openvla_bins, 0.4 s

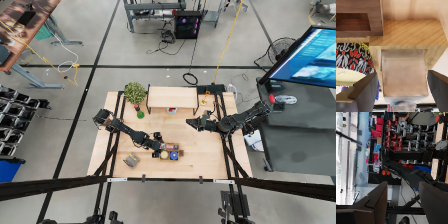R 109 52 692, -96 -19 20, 13 32 94, 30. L -39 261 966, 62 35 71, 4 -91 42, 46. Camera 1037, 0 -42 -91

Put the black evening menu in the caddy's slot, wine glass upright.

128 128 128 128 128 128 91 124 122 117 128 128 128 152
